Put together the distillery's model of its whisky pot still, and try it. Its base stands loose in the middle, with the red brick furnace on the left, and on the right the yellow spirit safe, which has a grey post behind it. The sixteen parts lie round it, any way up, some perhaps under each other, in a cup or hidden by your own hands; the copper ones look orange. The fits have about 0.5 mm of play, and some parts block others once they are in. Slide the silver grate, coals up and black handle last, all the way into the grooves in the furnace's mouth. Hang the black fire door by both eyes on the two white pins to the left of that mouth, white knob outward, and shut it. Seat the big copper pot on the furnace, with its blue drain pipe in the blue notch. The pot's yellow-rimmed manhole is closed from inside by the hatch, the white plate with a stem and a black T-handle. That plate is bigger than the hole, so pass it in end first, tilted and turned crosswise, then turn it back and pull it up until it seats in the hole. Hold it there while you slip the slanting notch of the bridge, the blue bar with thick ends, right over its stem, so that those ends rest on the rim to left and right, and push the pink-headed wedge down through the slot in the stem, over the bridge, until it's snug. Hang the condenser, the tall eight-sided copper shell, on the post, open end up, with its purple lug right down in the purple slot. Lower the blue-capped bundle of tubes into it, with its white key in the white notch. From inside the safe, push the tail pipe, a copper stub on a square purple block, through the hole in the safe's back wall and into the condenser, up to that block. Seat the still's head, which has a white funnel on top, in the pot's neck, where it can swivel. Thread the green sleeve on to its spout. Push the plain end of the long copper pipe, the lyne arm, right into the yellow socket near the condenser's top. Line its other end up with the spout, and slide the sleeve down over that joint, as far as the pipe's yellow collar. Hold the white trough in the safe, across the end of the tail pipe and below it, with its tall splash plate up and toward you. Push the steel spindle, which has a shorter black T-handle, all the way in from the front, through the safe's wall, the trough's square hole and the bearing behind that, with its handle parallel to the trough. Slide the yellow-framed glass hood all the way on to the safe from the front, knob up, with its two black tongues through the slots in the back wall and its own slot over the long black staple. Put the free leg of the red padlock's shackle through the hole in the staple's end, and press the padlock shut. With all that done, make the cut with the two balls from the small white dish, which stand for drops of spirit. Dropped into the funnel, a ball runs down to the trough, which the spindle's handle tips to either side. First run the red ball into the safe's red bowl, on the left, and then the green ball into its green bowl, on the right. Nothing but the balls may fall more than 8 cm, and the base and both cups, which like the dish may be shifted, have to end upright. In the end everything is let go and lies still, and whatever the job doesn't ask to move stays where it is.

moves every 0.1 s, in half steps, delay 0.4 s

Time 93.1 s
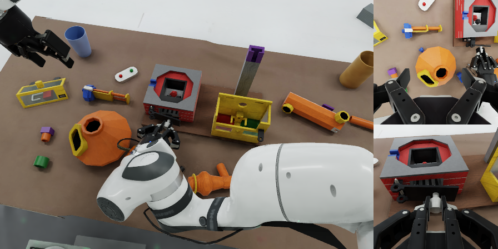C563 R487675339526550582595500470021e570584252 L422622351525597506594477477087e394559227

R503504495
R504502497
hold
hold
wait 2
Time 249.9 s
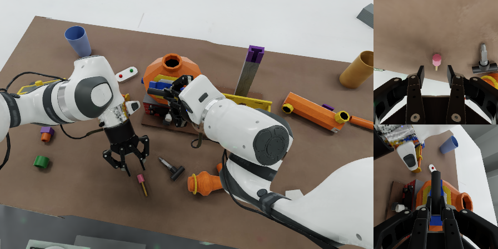C563 R488639344446554564513430570017e579564224 L464684301526577441591500540043e405562253

hold
hold
hold
hold
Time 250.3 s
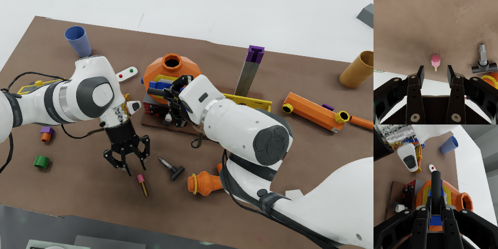C563 R488639343446554564513430570017e579564224 L465685301526577441592499539043e406562254

hold
L501502496
L504506491
L505516485
L508522478
L505524481
L505526483
L504526487
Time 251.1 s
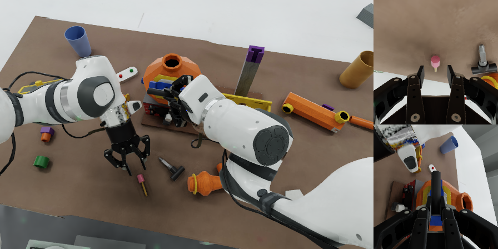C563 R488639343446554564513430570017e579564224 L465685302526576441592499539043e407562254

L506528487
L506526487
L506526487
L505526485
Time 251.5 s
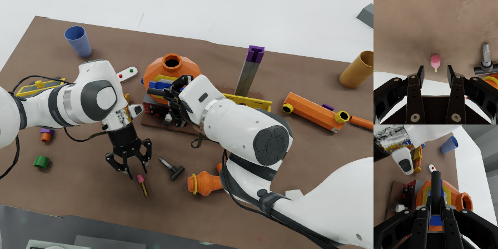C563 R488639343446554564513430570017e579564224 L466687299525576440592500539043e408562254

L504524487
L504520489
L503516493
L503512495
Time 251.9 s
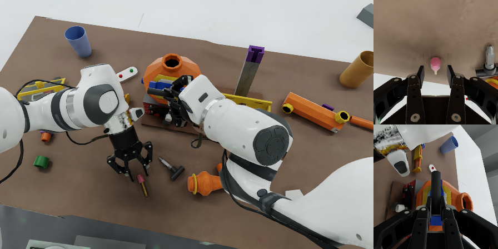C563 R488639343446554564513430570017e579564224 L466689298526576440592500539043e409562254

L501512496
L501510496
L499506496
hold
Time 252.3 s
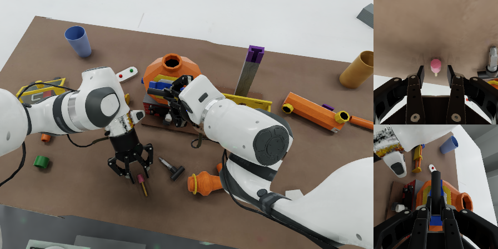C563 R488639343446554564513430570017e579564224 L467690297526576440592500539043e409563254

hold
L498496502
L500494502
L500494500
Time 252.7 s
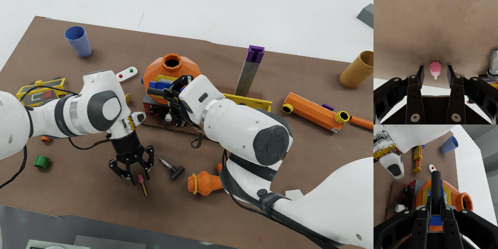C563 R488639343446554564513430570017e579564224 L467692296525577441592500539043e410563254

L502494500
L502494498
L502494498
L502494500
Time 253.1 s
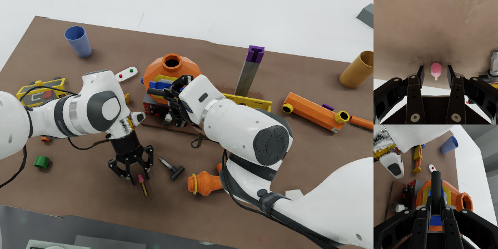C563 R488639343446554564513430570017e579564224 L467692296525577441592500539043e409563254

L502494500
L502494500
L502496500
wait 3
L498500498500500502460
L498500498500500502460
L498500498500500502460
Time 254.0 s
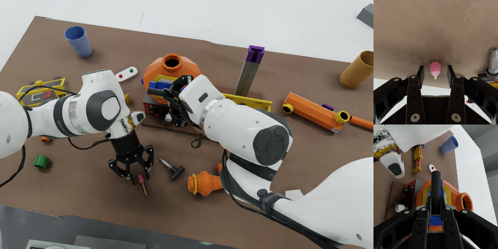C563 R488639343446554564513430570017e579564224 L467692297526577441592499539043e409562254

L498500498500500502474
L498500498500500502483
L498500498500500502483
L498500498500500502483
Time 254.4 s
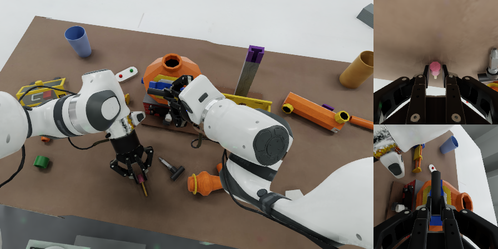C563 R488639343446554564513430570017e579564224 L467692297526577441592499539026e409562254

hold
hold
hold
hold
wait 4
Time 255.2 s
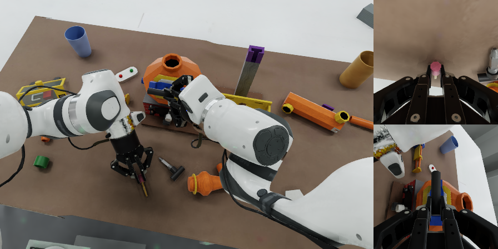C563 R488639343446554564513430570017e579564224 L467691296526577441592499539017e409562254

hold
L500488502
L500474502
L502444502506504499490
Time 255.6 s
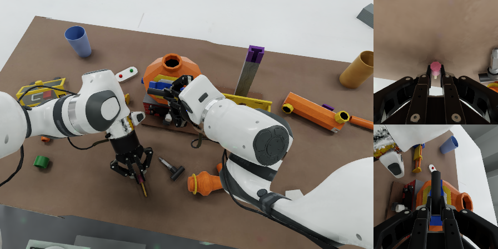C563 R488639343446554564513430570017e579564224 L467691296525577441592500539017e408562254

L505418503509506496490
L509386504515508495490
L510366508519510494490
L510350512523514494490
L508340513525516493490
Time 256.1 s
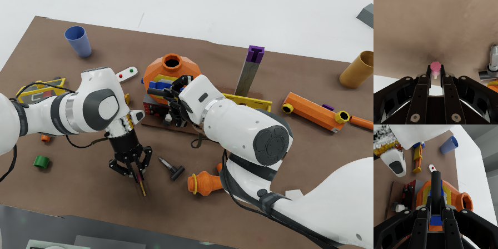C563 R488639343446554564513430570017e579564224 L466688297523578442593500538017e404562252

L506340519526518495490
L502344524526518497490e450504458
L504352536525518502490e484500468
L509360547525520506490
